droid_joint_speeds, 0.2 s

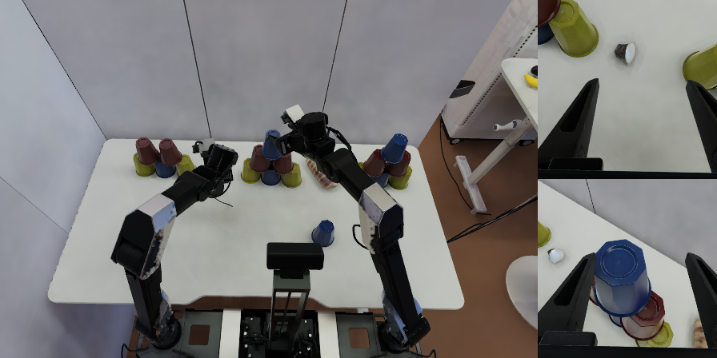R joints 35 129 -131 24 1 0, 491 9 246, 75 52 -41, 58 -82 0, 71. L joints -28 104 -81 23 30 -29, 413 209 156, 73 15 -66, 21 -98 2, 72. Camera -149 50 962, 55 -1 -83, 1 -100 2

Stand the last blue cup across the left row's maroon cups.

[-0.06, -0.14, 0.31, -0.19, 0.00, -0.01, 0.26, -0.36, -0.06, 0.25, -0.20, 0.05, -0.02, 0.26]
